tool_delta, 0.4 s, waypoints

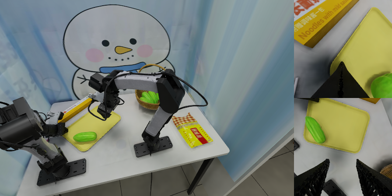R -205 557 525, -27 95 17, 36 -6 93, 66. L -464 684 503, 23 79 56, 96 -27 0, 0. Camera 700, 0 65 76, 100 0 0

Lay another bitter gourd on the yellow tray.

R445582456462494552501 L492502501499497498500
